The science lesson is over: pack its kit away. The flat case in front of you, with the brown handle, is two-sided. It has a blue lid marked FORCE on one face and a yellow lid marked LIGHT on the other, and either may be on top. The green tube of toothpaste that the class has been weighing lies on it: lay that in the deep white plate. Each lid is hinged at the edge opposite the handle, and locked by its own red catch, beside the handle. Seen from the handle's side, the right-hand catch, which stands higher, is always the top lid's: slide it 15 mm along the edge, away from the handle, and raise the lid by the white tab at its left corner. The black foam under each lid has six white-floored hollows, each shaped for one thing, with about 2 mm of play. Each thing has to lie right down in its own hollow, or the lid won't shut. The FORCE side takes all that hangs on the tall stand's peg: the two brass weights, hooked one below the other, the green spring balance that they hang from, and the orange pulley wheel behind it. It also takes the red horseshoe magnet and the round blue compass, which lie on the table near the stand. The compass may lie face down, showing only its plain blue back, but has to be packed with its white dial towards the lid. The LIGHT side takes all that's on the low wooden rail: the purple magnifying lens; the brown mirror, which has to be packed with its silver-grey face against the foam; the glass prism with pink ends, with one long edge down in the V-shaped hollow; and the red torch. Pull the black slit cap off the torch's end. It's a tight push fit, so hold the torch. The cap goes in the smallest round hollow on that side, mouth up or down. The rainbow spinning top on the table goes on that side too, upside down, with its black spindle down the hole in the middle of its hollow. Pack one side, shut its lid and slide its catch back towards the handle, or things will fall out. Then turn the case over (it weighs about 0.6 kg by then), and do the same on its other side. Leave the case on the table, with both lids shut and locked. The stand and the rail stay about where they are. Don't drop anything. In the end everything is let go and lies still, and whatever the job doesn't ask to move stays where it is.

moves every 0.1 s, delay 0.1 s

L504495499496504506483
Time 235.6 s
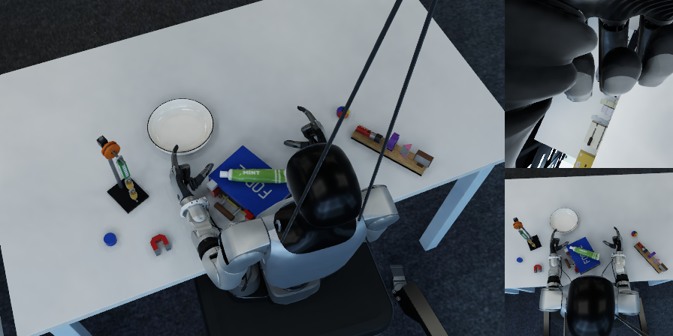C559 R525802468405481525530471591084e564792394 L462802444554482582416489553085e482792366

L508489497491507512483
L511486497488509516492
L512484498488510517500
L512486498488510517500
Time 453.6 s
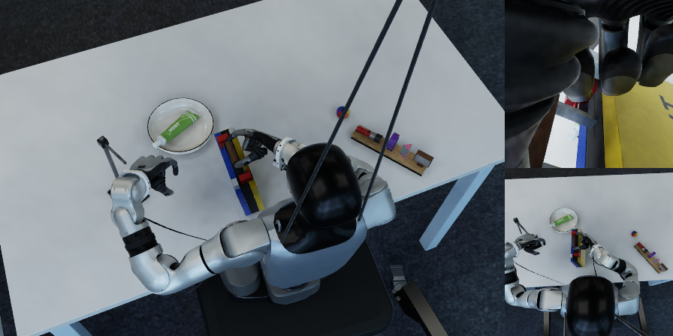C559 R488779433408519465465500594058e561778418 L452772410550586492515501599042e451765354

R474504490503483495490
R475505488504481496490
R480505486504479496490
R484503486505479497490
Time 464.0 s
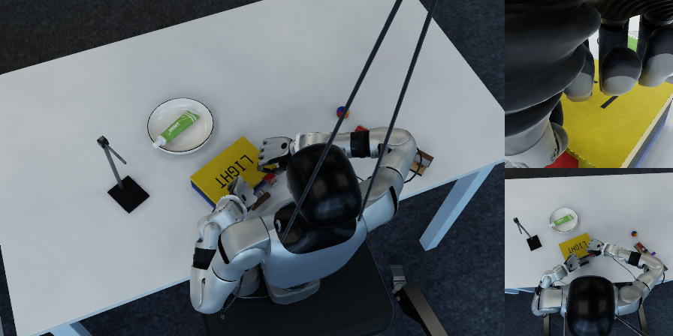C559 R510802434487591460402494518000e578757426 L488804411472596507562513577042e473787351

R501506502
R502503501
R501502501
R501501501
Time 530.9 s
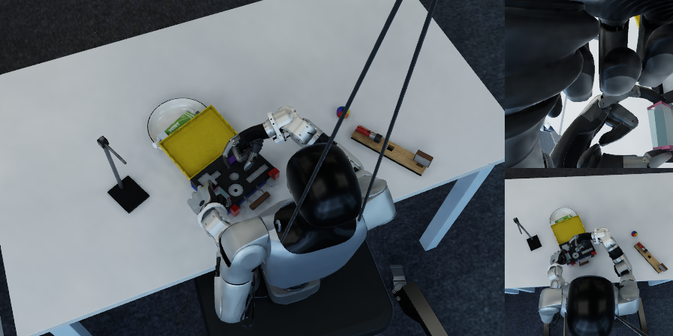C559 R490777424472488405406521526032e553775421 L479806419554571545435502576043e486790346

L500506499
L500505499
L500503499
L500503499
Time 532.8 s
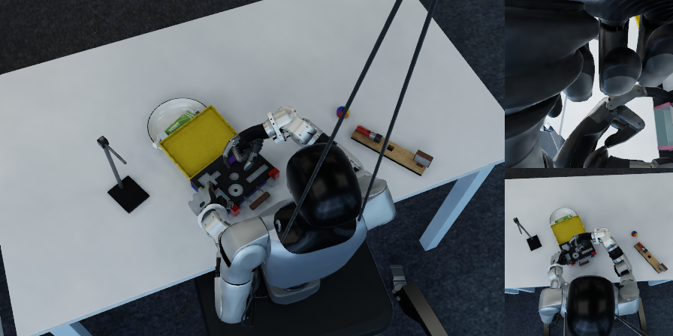C559 R490777424472488405406521526032e553775421 L479808419556571544435504576055e486790346

L498497501
L499498501
hold
hold
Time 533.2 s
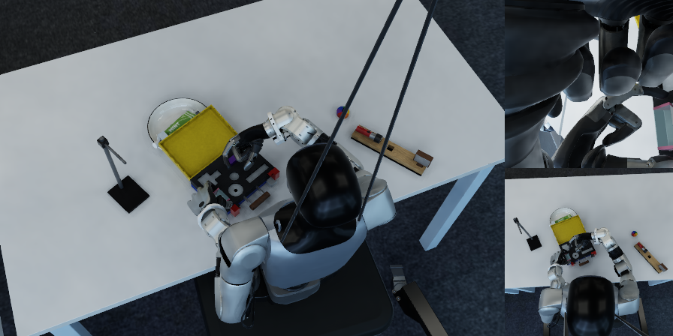C559 R490777424472488405406521526032e553775421 L479807419554571545434503575055e486790346

hold
hold
R507510510504504496528 L501496500
R514519519508508492528 L501492500
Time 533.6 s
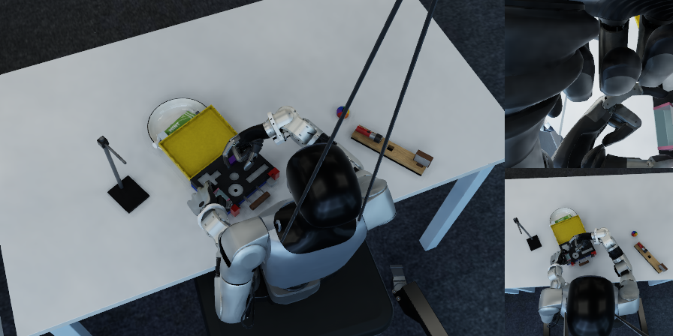C559 R490777424471488405406521526039e554775421 L479807419554571545434503575055e486790346

R515520520509508491515 L500492500
R518521519509507490500 L499491499499501500500
R521522519510508489500 L500490499
R520520517509507490500 L500490499
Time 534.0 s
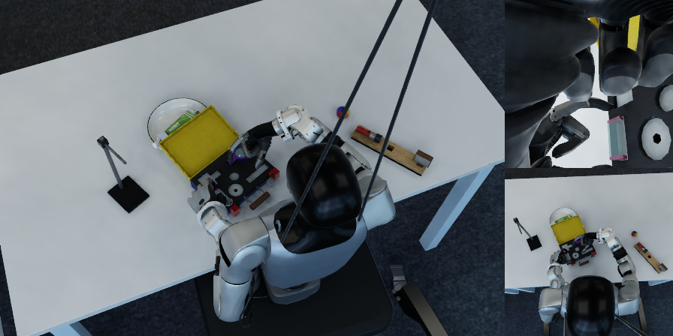C559 R496784430462500407411528536058e558775421 L479804419555571544435503576055e485790347

R521519516510507490500 L502487497501504500500
R523521516511507489500 L503484496502508500500
R522519515510507490500 L503484497502508499500
R524518513510506490500 L503487500506506497500e504500496
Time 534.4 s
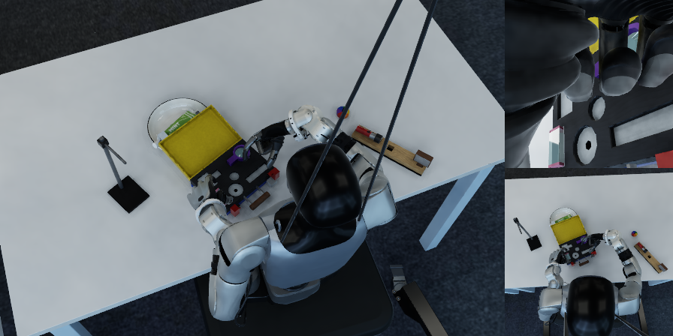C559 R504792436455515412419534547058e565775421 L480799419558571541440502580055e483790347

R528519514511507489500 L504489503511504495500e510500492
R526516513510506489500 L503491503511503496500
R526515512511506489500 L503492504513504496500
R530516512512506488500 L503492506515504495500
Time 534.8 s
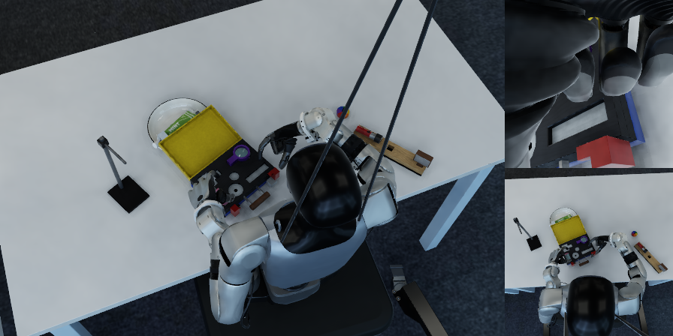C559 R513798439452530417426538556058e571775419 L481795419563563546445495583055e484789345

R528514511511505490500 L503495505513503494500
R528512510512505489500 L503493506514503494476
R532513510513505488500 L504493507515504493476
R529511509511505489500 L503494505512504494488
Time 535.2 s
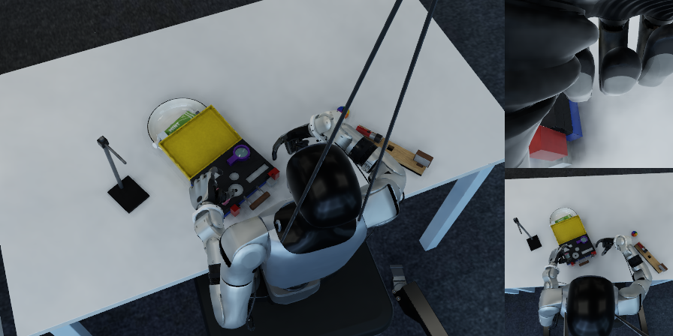C559 R523803442453546424435540565058e577774417 L482793422568551553448483584040e486789343

R529510508512504489500 L503494505513504493500
R533510508513504488500 L503492506515505492500e505502503
R530508508511503489500 L503494505512504493500e504502503
R531506507512503489500 L503493506512505493500
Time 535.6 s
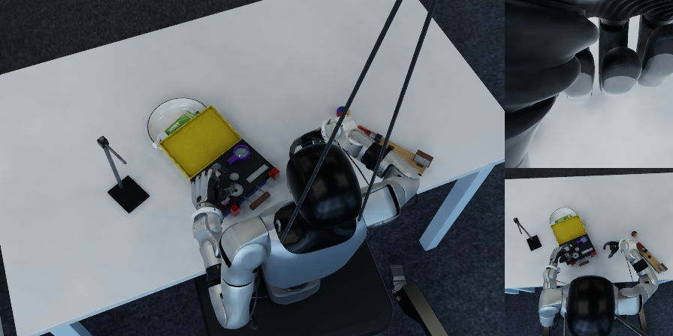C559 R533808444457560433443539572058e584773413 L484790424574537556451474583034e487789343

R535506507514503488500 L504491507514506492500
R531504507512503489500 L503493506511505493500
R530501508514502489500 L504492506512506491500
R535502507515502487500 L505490508513508490500
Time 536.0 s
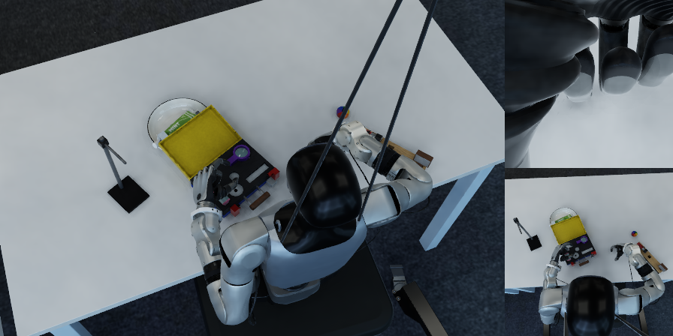C559 R543810444464573441449537577058e590771410 L486788426581523555454465582034e486790346

R531501506512502489500 L503492506510506491500
R529498507514501489500 L504491507509507490500
R534497507516500487500 L506489509510509487500
R544496506518500484500 L508485512510511483500
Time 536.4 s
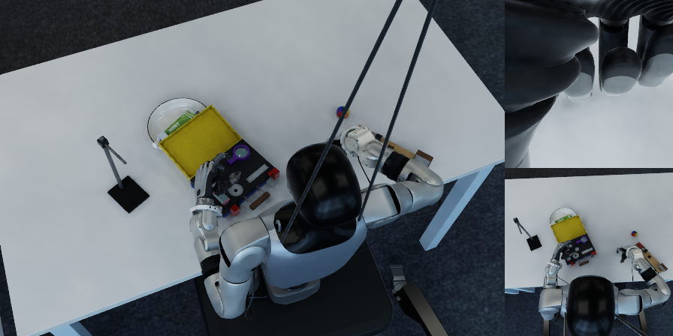C559 R553811445475584452453533582059e595768406 L487784429587508550458459581034e484791350

R542494507519499484500 L509486512508512481500
R540491506520498484500 L509485512505511480500
R539489507520496483500 L509485512503511479500
R537487507520495483500 L509485512500510478500
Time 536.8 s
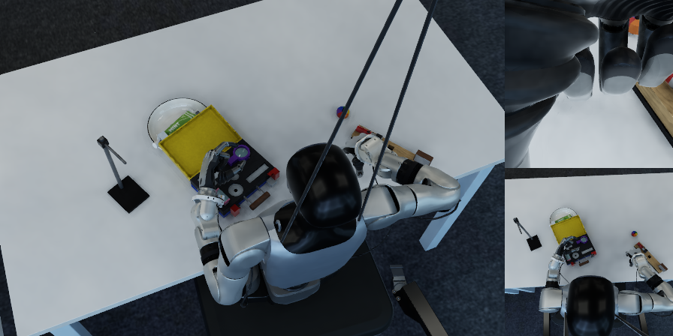C559 R567811444492594468457526586059e601761399 L491779434592485537460459582034e483792358

R536486507520495484500 L508486513499509477500
R533485506520494484500 L508486513497508476500
R532483506520493484500 L509486513497508476500
R529482507520491484500 L507491509497506485500
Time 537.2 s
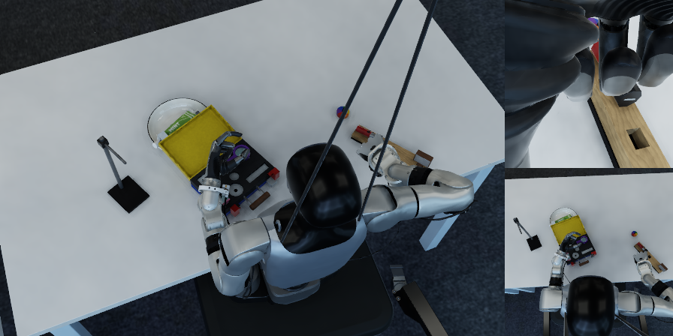C559 R580809444511598486455518588059e605753394 L493773438588462529458471586034e485793363

R527481506520490484500 L504495504499503493500
R524481506519489485500 L502498501
R522481504518488485500 L501497500
R519482503518487485500 L501498500
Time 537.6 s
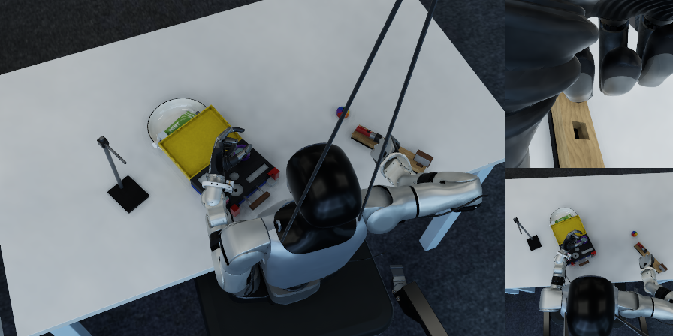C559 R589804444529596507448509585059e606746392 L494772440585455528459476588034e486793364

R517484502517486485500
R515485500517485485500
R514486498516485485500
R511488495515484486500
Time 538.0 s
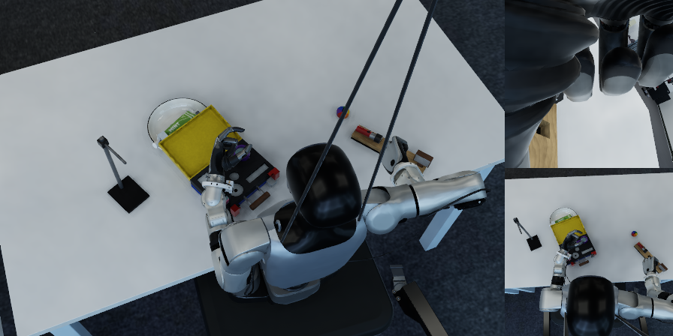C559 R594800443540587529437503577059e605743391 L494772440585455527459476588034e486793364

R509490494513484488500
R506494494509487491500
R505496493506490493500
R504498492505491493500
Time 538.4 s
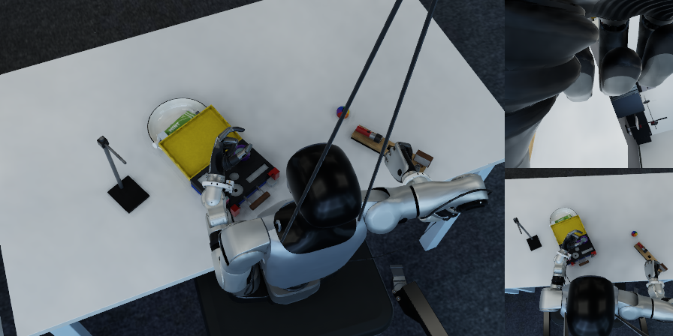C559 R597797442543578546426501567059e606743389 L494772440585454527459476588034e486793365

R504498490505491493500
R503499490505491494500
R503499490504492494500
R503500493502494495500
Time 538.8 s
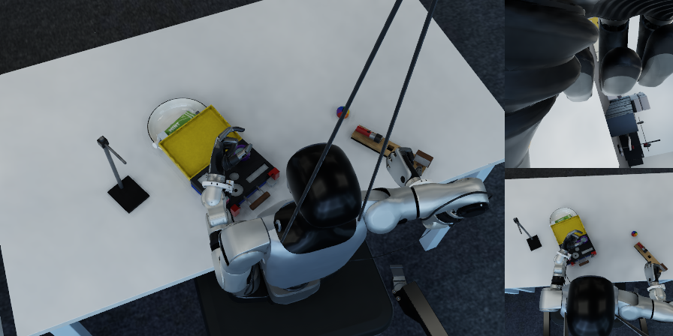C559 R597796440542573555420500560059e606744387 L494772440585454527459476588034e486793365

R502500495500497496500
R502501496499498498500
R502501496
R502501497
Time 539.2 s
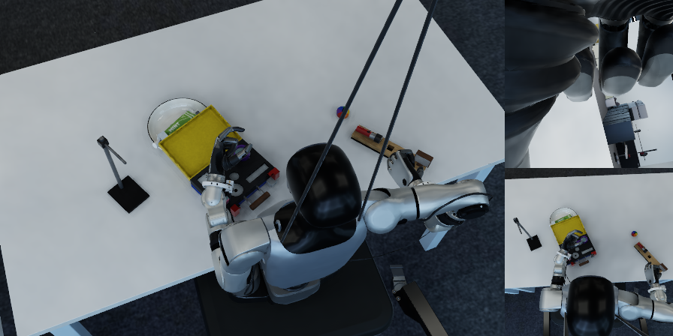C559 R597796439541570558418500558059e606744387 L494772440585454527459476588034e486793365

R503502497499500497500
R502502498
R502501498
hold
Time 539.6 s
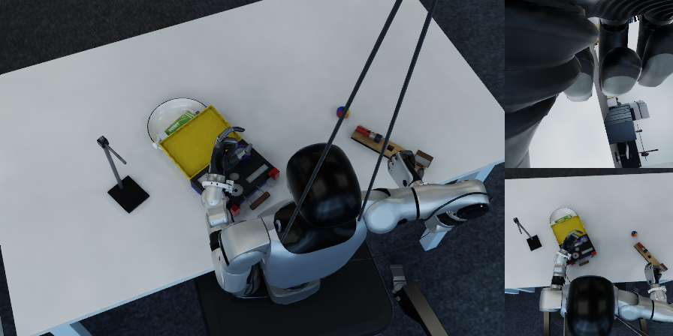C559 R597796438542570557418502558059e606744387 L494772440585454527459476588034e486793365

hold
hold
hold
R512502506
R523504511
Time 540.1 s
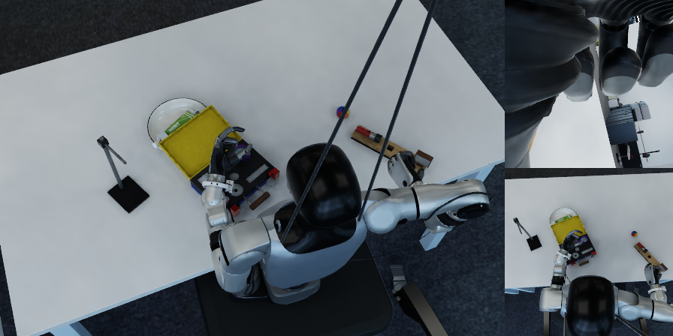C559 R597796438541570558417502556059e606744387 L494772440585454527459476588034e486793365

R523505510
R520507509
R517509510
R514507509
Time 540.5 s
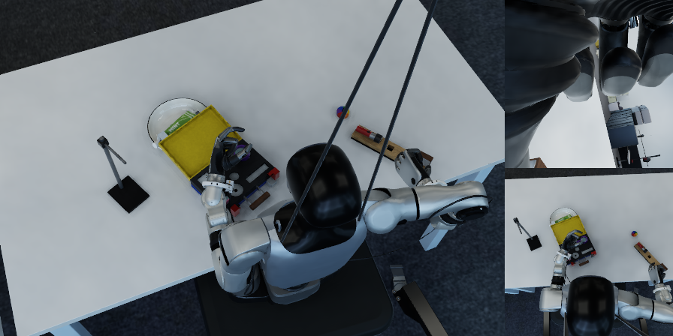C559 R603798441541570558417502556059e606746386 L494772440585454527459476588034e486793365

R511509508
R508509508
R507508507
R507507506
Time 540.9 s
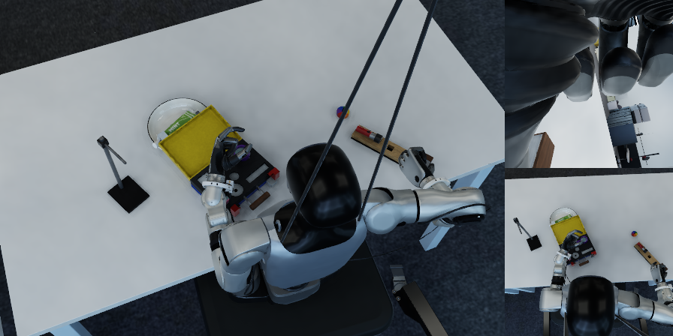C559 R606801444541570558417502556059e607749386 L494772440585454527459476588034e486793365

R506506505
R506507505
R506506505
R506506505
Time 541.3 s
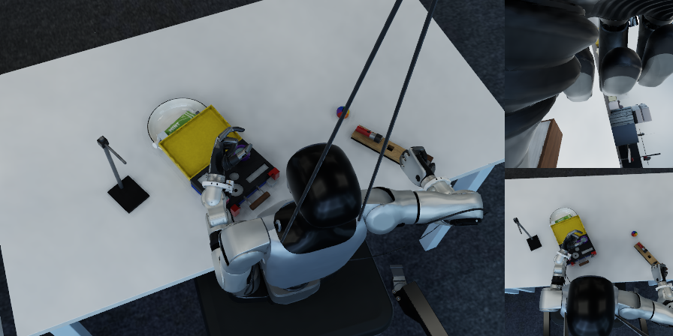C559 R608803446541570558417502556059e606752385 L494772440585454527459476588034e486793365

R505506505
R504504504
R503501502
R502500501500500500460
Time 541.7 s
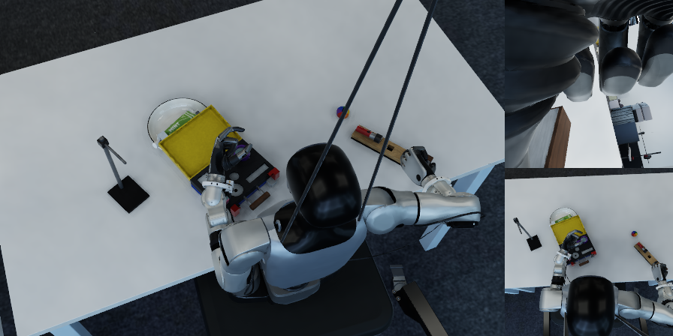C559 R609805447541570558417502556059e606755385 L494772440585454527459476588034e486793365

R501499501500500501460
R502499501500500501460
R502499502500501501460
R501499502500501500460
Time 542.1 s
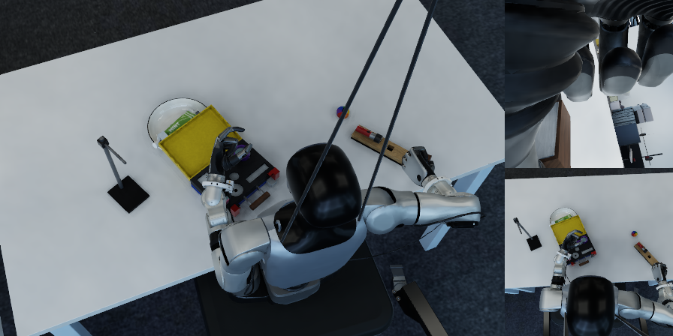C559 R609806447541571558417502556043e606755385 L494772440585454527459476588034e486793365

hold
hold
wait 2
R500494500 L506497502
R500488500 L511493504
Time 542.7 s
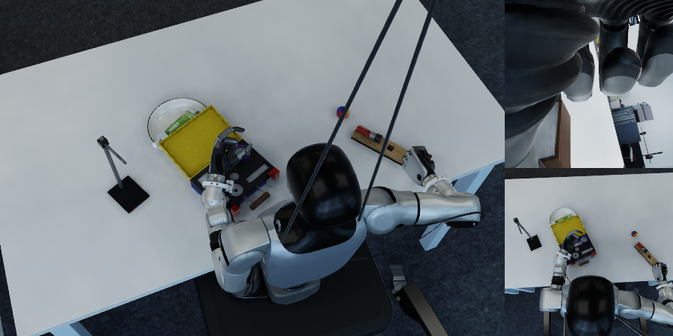C559 R609805447541571557417503556043e606754386 L495772440585454527459476588034e486793365

R501483500 L516491506
R500481501 L518490506
R500477502501501502490 L512494503
R498475502501501503490 L506497501
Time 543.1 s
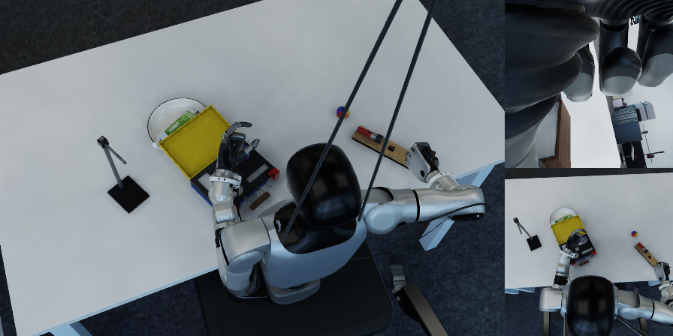C559 R610800447543571556418505556043e606748387 L499769441584453527459477588034e488793366

R498482501498506508490
R498489502497509513490
R497498501495512517490
R497504500493513518490
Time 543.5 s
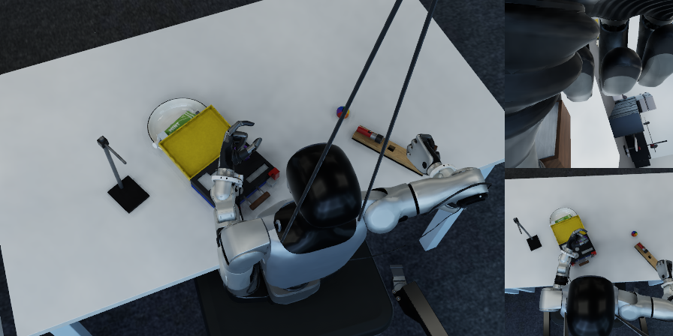C559 R609794448539576551421500561043e605739392 L500768442584453527459477588034e488793366

R496508498491513518490
R495510497490512519490
R493511496490512519490
R491512496489511519490
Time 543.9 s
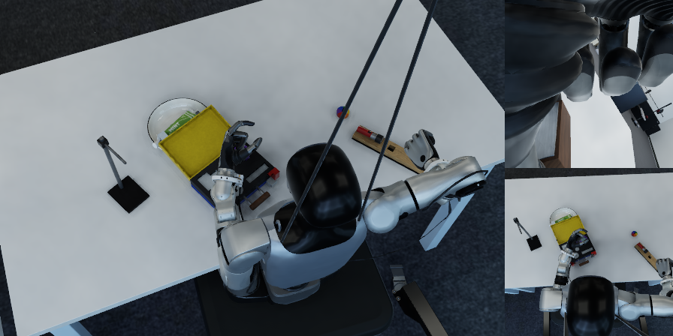C559 R608796448529588538431491572043e603735395 L500768442585454527459476588034e488793366

R488512496489510520490
R486512496489509520490
R484513495489508520490
R482513496489507520490
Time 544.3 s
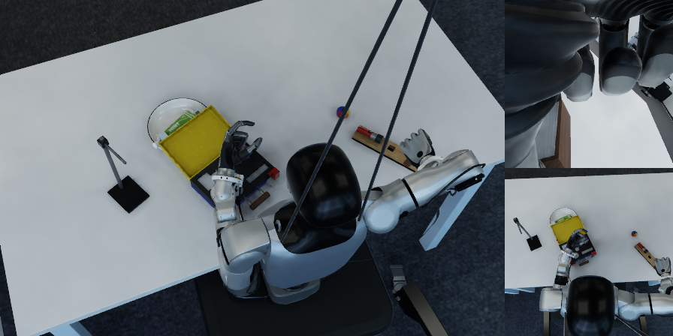C559 R603800447511596524443487581042e601734397 L500768442585454527459476588034e488793366

R479512497489507520490
R479511498489506520490
R476510500489505520490
R475509500489504520490
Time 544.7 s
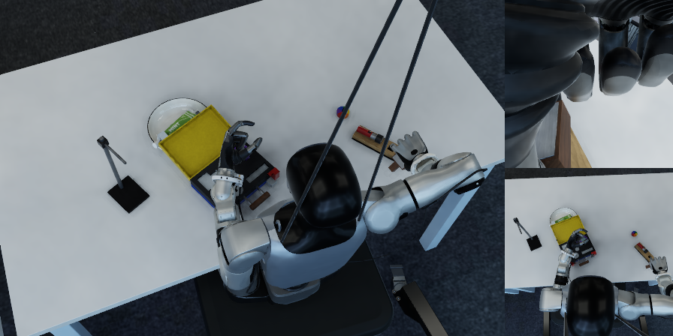C559 R596804446489599510452486587042e602735396 L500768442585454527459476588034e488793366

R473508501489503520490
R472507501489502520490
R470506502489502520490
R469505501489501520490
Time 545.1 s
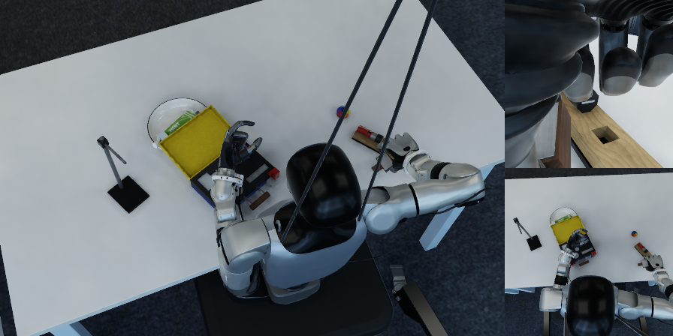C559 R586807446466594499460487591042e605742392 L500768442585454527459476588034e488793366

R468504501489500520490
R467504500489500520490
R466501501489499521490
R465500501489499521490
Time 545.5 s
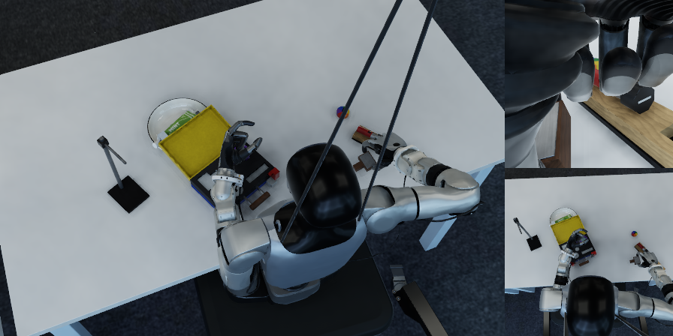C559 R574808447445582488463489592042e605751392 L500768442585454527459476588033e488793366

R464497502489498521490
R463496502489498521490
R462493502490497521490
R462491502491497521490
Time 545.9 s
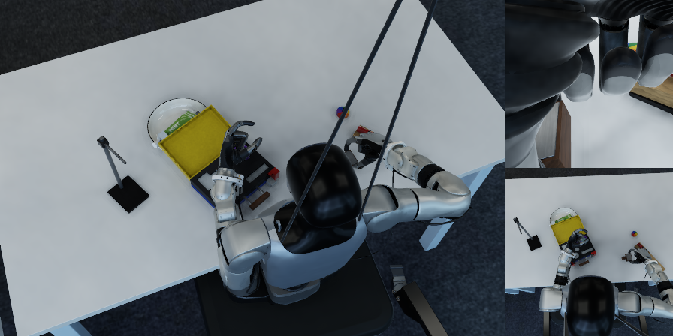C559 R562808448427564477464492593042e603759394 L500768442585454527459476588033e488793366

R462488503491496522490
R461486503491496522490
R461484503492495522490
R461482502492495522490
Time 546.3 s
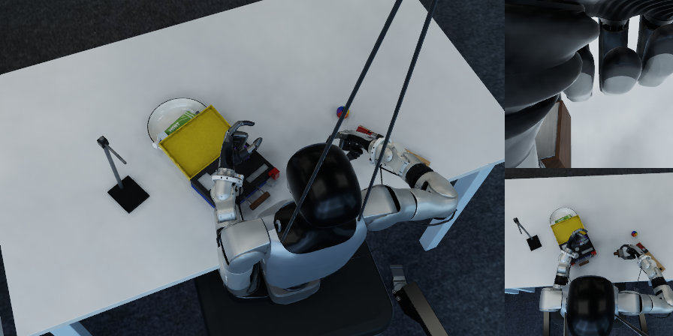C559 R549805449415542468462494592042e599767398 L500768442585454527459476588033e488793366

R462479502493494523490
R462477501493494523490
R463475501494493523490
R463473500494493523490
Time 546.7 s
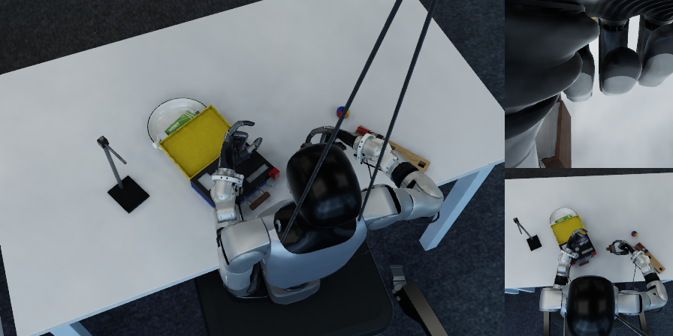C559 R537799450410516459458493590042e594773402 L500768442585454527459476588033e488793366

R464471500495493523490
R465469499495493523490
R467468497496492523490
R468467496496492523490
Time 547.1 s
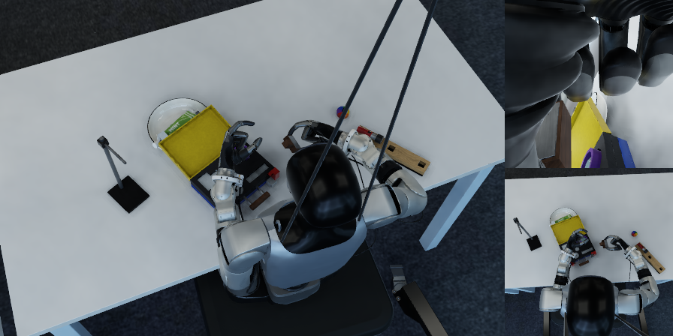C559 R525791450413490452453488588042e587778405 L500768442585454527459476588033e488793366

R479476497498494516490
R482477497498495515490
R483477497499495514490
R480474497499494516490
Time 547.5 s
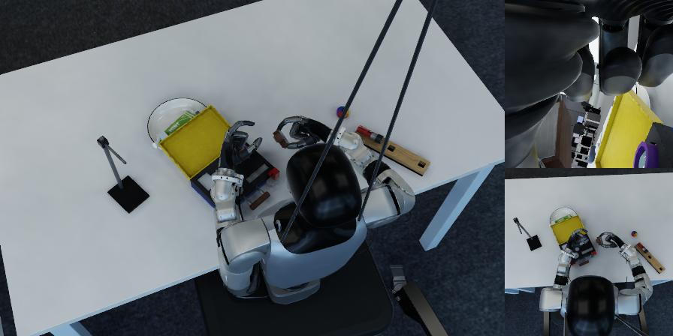C559 R518785449419472448451484586042e581781407 L500768442585454527459476588033e488793366

R486480498500496511490
R489482497500497510490
R490482497501497509490
R488481496501496510490
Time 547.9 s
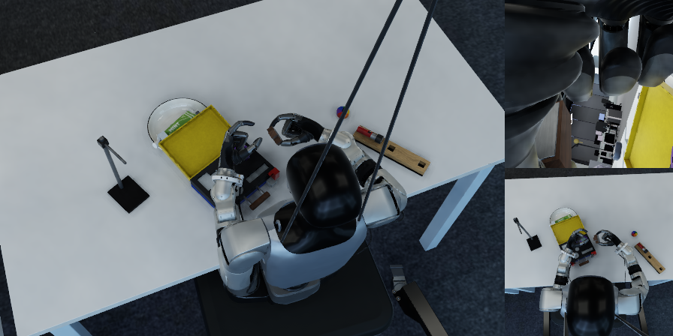C559 R514781448424463446450481584042e577782408 L500768442585454527459476588033e488793366

R490482497501496509490
R491483497501497509490
R491483497501497509490
R490483497501497509490
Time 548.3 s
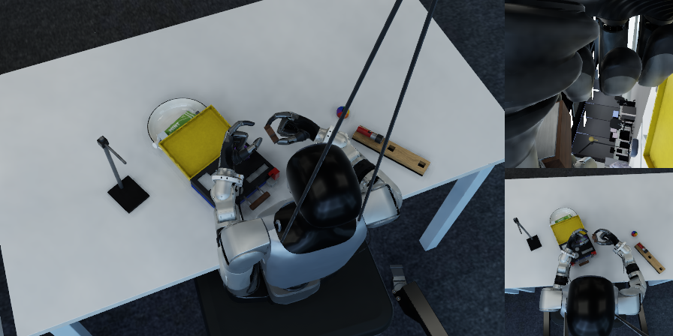C559 R512778448429457445449478583042e575783409 L500768442585454527459476588033e488793366

R491484498501497507490
R494487498502498505490
R495489498502499504490
R495490498502499504490
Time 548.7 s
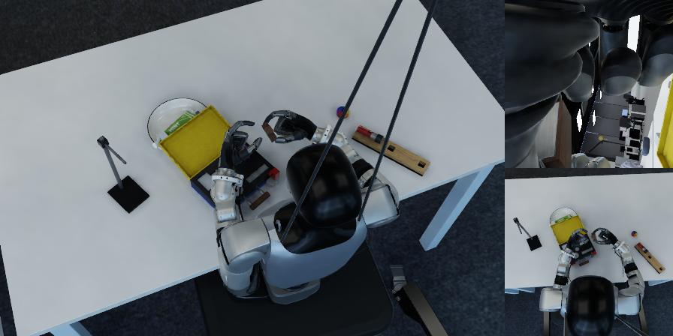C559 R510777447431454444449477583042e573784409 L500768442585454527459476588033e488793366

R496490498502499504490
R496491498502498503490
R497493498502499502490
R498494498
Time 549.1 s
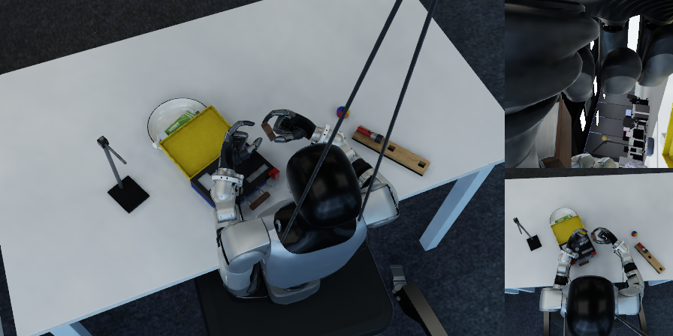C559 R510775447432453444449475582042e573784409 L500768442585454527459476588033e488793366

R498496499
R499499499
hold
hold
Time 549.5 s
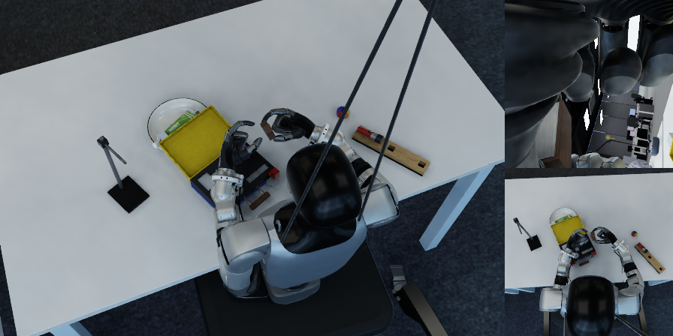C559 R509774447433453443449473582042e573783410 L500768442585454527459476588033e489793366

hold
L505498499506499501500
L509497498511497503500
L509498499510497503500
L509498500505498502500
L508497501503499501500
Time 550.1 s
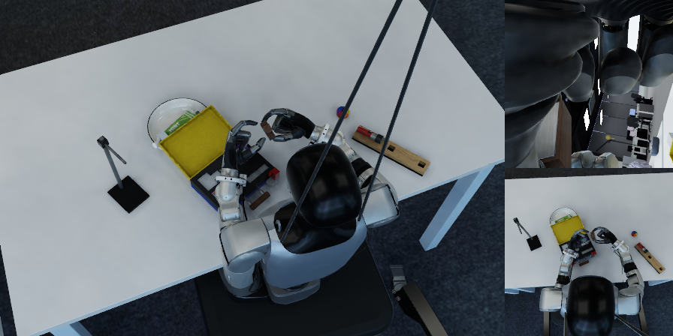C559 R509774447433453443449473582042e573783410 L502767441585453525457467584033e490793367

Re500500500 L506498501e499500501
L505497500
L507498501
L508497502
